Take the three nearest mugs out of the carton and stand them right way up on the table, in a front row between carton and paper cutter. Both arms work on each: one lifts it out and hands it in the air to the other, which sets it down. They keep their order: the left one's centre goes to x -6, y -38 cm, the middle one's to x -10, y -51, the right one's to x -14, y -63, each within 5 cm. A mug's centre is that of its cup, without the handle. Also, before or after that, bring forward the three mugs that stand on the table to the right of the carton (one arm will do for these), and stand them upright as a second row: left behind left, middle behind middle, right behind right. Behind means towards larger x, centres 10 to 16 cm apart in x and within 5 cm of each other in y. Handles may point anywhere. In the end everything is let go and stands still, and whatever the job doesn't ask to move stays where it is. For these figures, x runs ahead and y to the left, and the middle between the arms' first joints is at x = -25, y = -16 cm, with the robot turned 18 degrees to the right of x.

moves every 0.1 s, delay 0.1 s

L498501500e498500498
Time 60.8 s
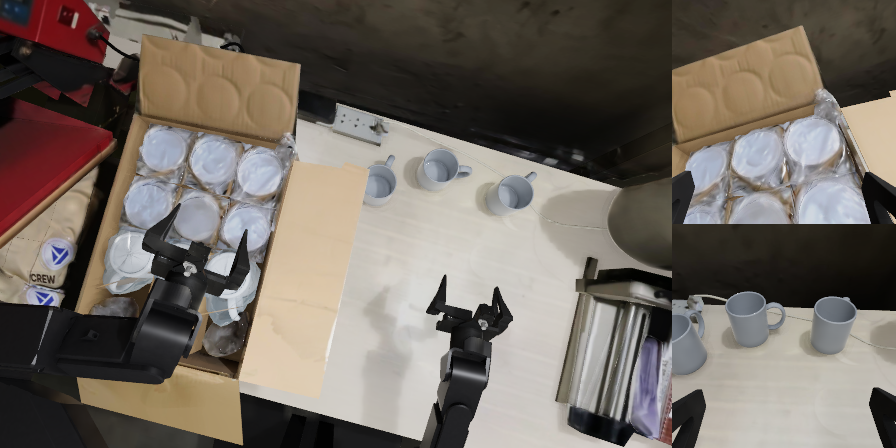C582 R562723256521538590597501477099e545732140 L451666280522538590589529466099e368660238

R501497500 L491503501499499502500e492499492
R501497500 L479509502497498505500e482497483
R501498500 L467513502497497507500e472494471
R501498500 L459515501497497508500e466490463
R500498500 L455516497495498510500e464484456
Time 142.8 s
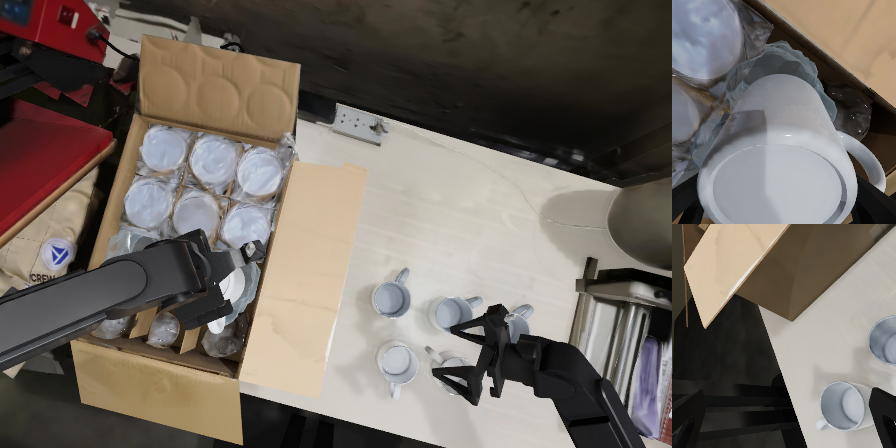C582 R541696227415552509546566559098e617661155 L447675257497600497537498407081e400575226

R499495504501500502500 L503482508503498497490
R498495503501499503500 L502482509503498498490e487501492
R499496504 L503485508503498498490e488502494
R500498504 L505490508503498496490
R500498503 L502493507502499498490
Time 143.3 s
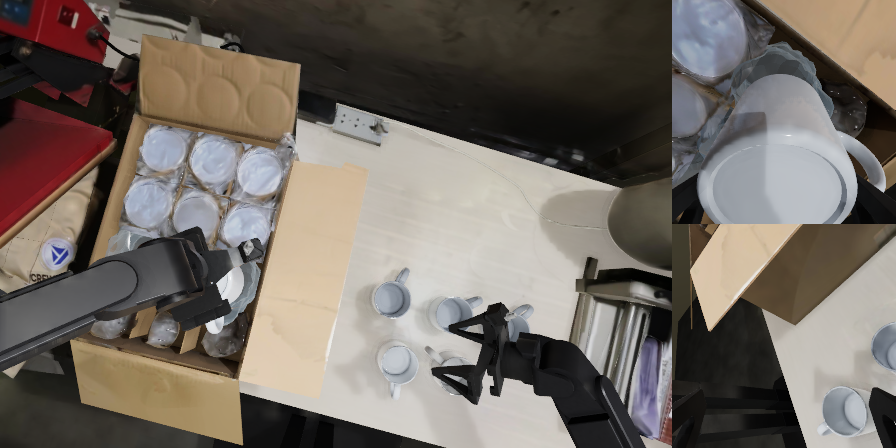C582 R540695228414550509545566560098e617661156 L447672257498600498537499407081e398575225

R500498502 L502493506
R500498502 L502493507502498498490
R500498502 L502493507502498498490
R500498502 L501494505
L501495503
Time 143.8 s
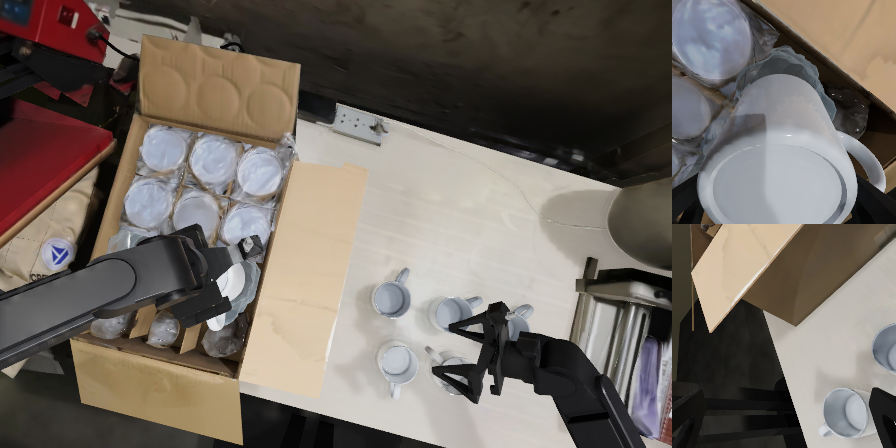C582 R540695228414549509544567560098e617661156 L448671258499600498538499408081e397575225

L501496502
L501497501
hold
hold
hold
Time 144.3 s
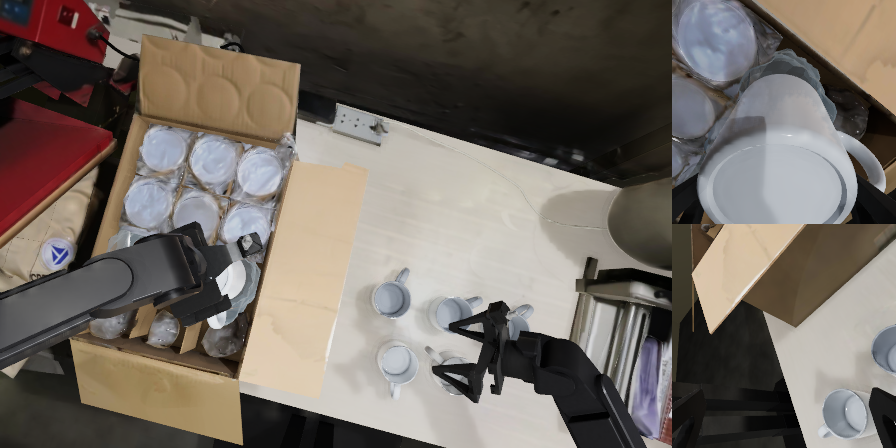C582 R540695229414549509544566560098e617662156 L448670259500600499538499408081e396575224

hold
R499499501 L501499499501501498490
R497498501500500502500 L503499499501501496490
R494493502501499504500 L506497496502502492490
R493492503501499504500 L509497493503504488490
R489487506502498506500 L510495489503505485490e466517493
R487483508503498509500 L511496485503506483490e464520493
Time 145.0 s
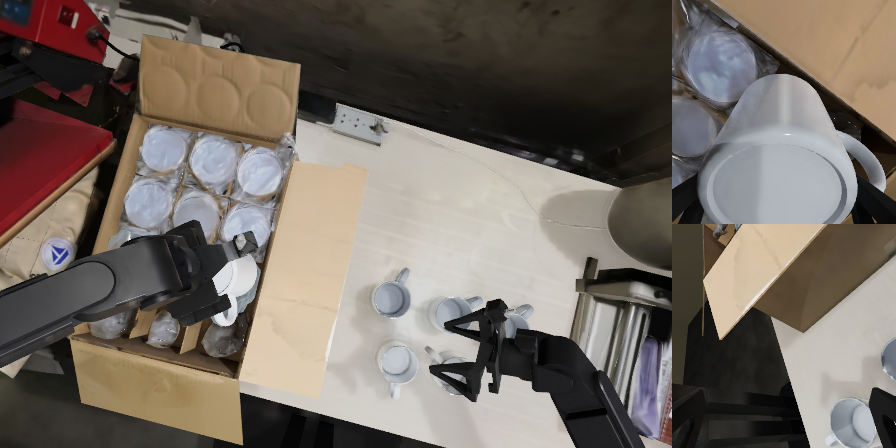C582 R537691230410543508539569561098e616663159 L452667259517598504537497407081e388578222

R484480510503498510500 L514497485503506481490
R484480511503498510500 L513497485503506483490
R482477511504497511500 L514495485504507483490
R482477511504497512500 L513495485504506482490
R483478511504498511500e490521516 L513496485503506482490
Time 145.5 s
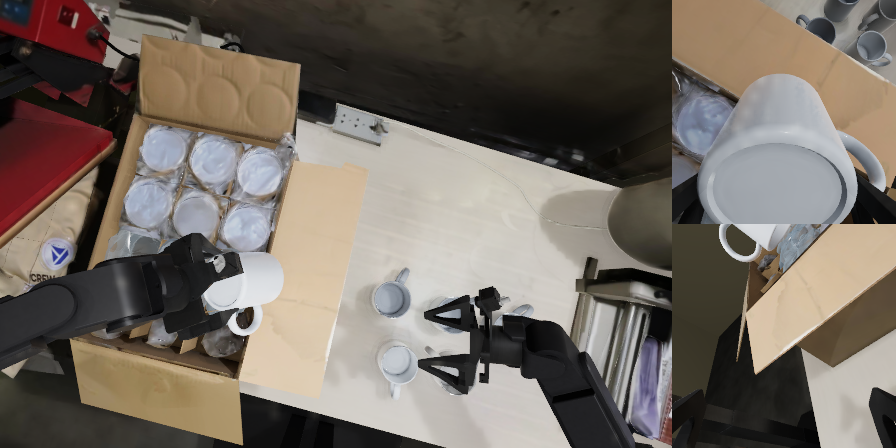C582 R528680235403524505521571567098e613669166 L459663255551586509528494404081e374588218

R483478511503498511500e489522516 L513498484503506482490
R482479509503497512500 L514499484503506483490
R482485508501497511500 L514500482502507483490
R482483509501498512500 L514499482502507483490
R481480509503498512500 L513500483502506483490
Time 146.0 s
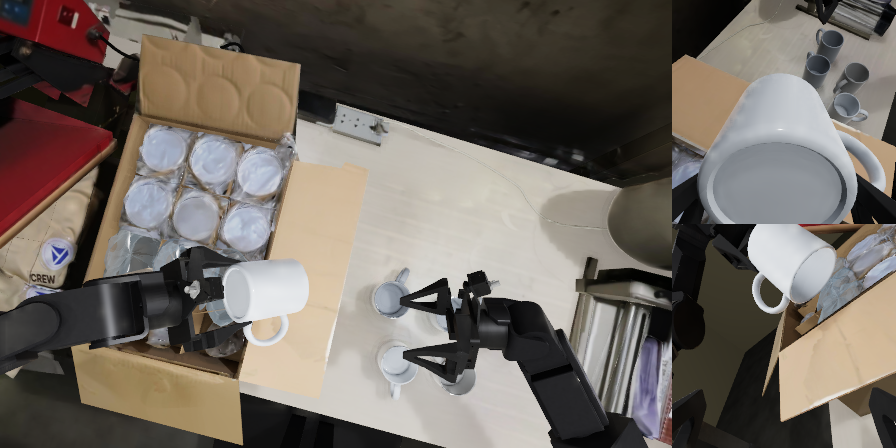C582 R519668240400503502503570571098e607678176 L466658252577563511518495402081e364598217

R477481508503498511500e480525520 L513499483502506483490
R476483507503498509500e478526520 L512500483501506484490
R482489502502498507500 L508502486500505490490
R485500499499499504500 L508502487500504491490
R485501499499500503500 L510499487502504489490
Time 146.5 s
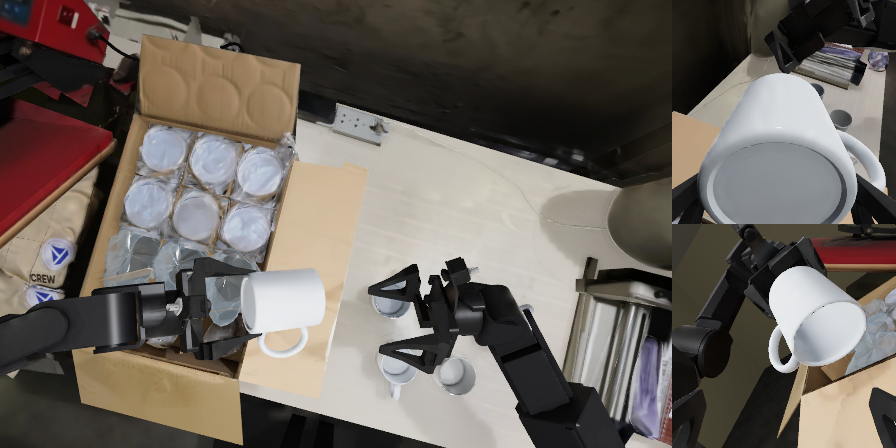C582 R509659244401488498491566575098e600686185 L471655249591540509511497401081e361605219

R483502497500499503500e485519505 L508502485500505491490
R486502496500498503500e486519503 L506503487500504494490
R490502495500499503500 L506502489500503494490
R492503496 L506502488500504493490
R492503495 L505503487500504494490
